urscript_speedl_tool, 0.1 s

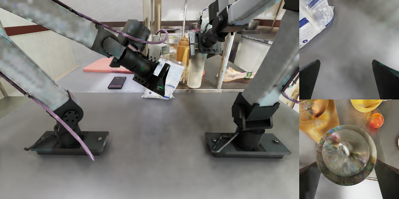R 236 175 717, -9 49 86, 99 -1 11, 87. L 18 243 506, 63 62 46, 59 0 -81, 86. Camera 339, -1 50 86, 100 2 0

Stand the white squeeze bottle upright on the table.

speedl(in_tool([-0.004, -0.003, 0.001, 0.00, 0.00, 0.00]), a=5) # right
rq_move(1) # right
speedl(in_tool([0.000, 0.000, 0.000, 0.00, 0.00, 0.00]), a=5) # left
rq_move(0) # left
